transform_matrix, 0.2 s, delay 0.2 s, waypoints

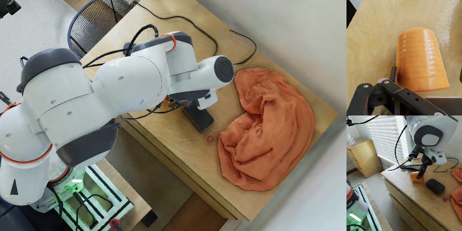R 437 -59 50, -18 37 -91, 87 50 3, 89. Camera 163 -351 1281, 17 17 -97, 72 -69 0
matrix: -0.466 0.865 -0.184 0.437 0.781 0.500 0.375 -0.059 0.416 0.031 -0.909 0.050; gripper: 0.089

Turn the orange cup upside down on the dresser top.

matrix: -0.500 0.866 -0.007 0.413 0.866 0.500 0.014 -0.052 0.016 0.001 -1.000 0.072; gripper: 0.088
